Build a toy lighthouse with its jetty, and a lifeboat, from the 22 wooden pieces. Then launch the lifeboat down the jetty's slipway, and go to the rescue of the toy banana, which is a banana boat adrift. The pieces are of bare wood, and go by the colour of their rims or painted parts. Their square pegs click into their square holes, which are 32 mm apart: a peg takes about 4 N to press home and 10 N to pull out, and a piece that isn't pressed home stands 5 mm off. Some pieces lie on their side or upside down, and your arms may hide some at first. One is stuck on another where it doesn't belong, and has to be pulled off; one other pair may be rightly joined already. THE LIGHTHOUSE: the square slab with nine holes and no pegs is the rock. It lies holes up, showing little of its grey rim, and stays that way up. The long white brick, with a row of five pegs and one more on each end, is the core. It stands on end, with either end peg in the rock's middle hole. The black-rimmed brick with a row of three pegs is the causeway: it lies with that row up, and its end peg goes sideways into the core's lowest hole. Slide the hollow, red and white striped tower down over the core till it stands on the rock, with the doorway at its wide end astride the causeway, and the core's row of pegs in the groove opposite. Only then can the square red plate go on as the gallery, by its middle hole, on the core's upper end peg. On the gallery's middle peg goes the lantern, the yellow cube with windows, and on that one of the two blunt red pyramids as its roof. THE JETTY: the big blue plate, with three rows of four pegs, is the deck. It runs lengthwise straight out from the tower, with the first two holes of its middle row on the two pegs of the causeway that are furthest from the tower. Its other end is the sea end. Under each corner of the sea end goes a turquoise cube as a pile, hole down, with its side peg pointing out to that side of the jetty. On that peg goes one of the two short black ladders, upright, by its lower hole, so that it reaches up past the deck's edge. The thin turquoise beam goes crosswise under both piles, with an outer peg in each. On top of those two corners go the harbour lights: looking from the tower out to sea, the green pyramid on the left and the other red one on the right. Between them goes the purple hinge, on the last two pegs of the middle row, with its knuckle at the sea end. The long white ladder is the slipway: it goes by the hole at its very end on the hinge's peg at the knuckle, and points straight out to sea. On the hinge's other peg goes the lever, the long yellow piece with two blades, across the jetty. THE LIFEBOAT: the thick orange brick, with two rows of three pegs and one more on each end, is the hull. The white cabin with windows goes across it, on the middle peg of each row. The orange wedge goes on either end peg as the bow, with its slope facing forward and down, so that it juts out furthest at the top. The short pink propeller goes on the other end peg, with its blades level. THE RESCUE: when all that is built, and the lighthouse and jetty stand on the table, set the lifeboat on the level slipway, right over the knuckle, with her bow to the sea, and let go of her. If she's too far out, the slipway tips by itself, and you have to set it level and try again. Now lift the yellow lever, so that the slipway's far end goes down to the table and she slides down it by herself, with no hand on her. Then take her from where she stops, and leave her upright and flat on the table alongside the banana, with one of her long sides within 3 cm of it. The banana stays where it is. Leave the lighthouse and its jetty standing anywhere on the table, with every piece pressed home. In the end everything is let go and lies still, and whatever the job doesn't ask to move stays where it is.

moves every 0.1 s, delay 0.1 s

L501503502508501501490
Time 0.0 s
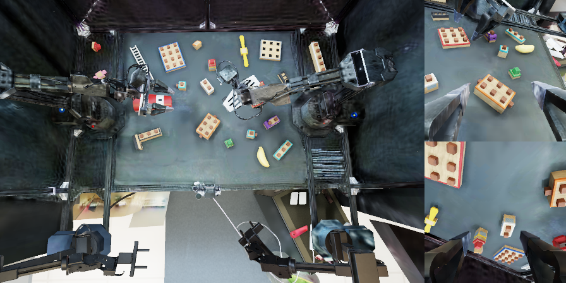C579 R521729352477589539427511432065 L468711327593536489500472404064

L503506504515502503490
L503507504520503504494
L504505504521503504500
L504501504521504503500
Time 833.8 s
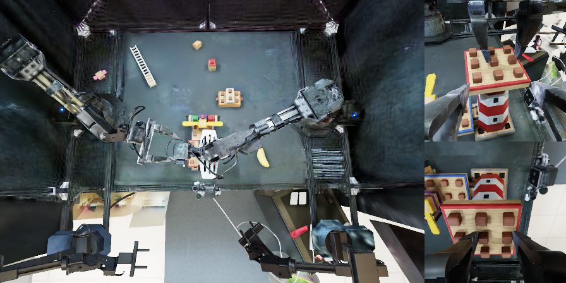C579 R489713285474596500499500400045 L472708283593528478480493402064

R501505503500501499490 L503496496
R502505502500502500490 L503497496
R501506502502501499490 L503496496
R501506502502500497490 L503497496
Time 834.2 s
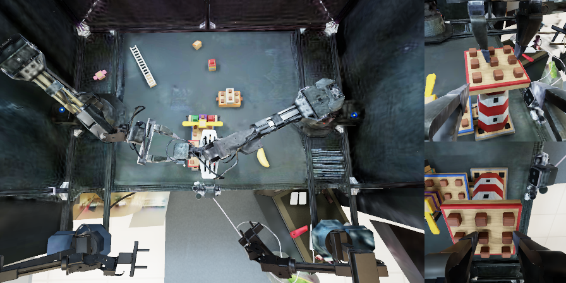C579 R489713285473596500499500400045 L472708283593528478480493402064

R501506504501500496490 L503496496
R500506505500501496490 L503497495
R501506503 L503497496
R501506502500501499490 L503496497
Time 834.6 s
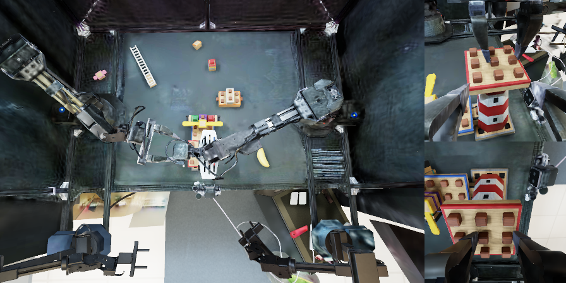C579 R489713285474597501498500400045 L472708283593528478480493402064

R500497501500501502490 L503497496
R499488500499500504490 L504495497
R499490501499500503490 L503497496
R499492501 L503497496
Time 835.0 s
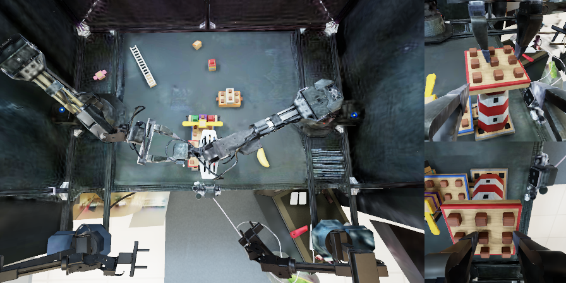C579 R489713285474597500498500400045 L472708283593528478480493402064

R499491502 L503497496
R499492502 L502498496
R499492501 L503497497
R499491502 L503496496
R499490502 L503496496
R499490502 L503496496
R499492501 L503496496
R499491503 L503497496
R499491502 L504496496
R499492500 L503498496
R498491502 L503496497
R499491502 L503497496
R499491501499501502514 L503497496
R499490501499501503510 L503496496
R499490502499501503506 L503497497
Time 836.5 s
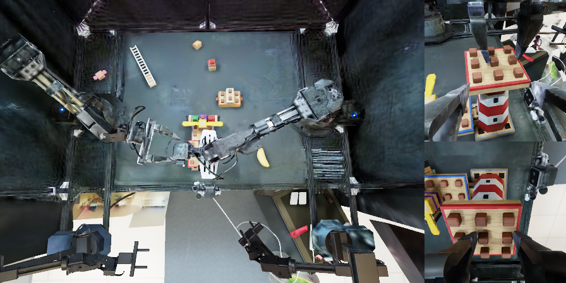C579 R489713285474597501498500400055 L472708283593528478480493402064

R499488500499500503500 L503496496
R500490501 L503496495
R499489502 L503496496
R499489502 L503496496
R500490502 L503495496
R499489502 L503496496
R499490502 L503497496
R500480501499499504500 L503496496
R501470499499498505500 L503497496
R503465499499499505500 L503497496
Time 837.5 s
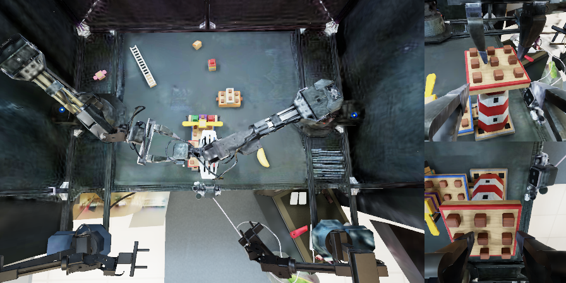C579 R489713285475597501498500400054 L472708283593528478480493402064

R503461499498499505500 L503497497
R502459501498500506500 L503497496
R503458501498500506500 L503497496
R503458508497503506500 L503496496
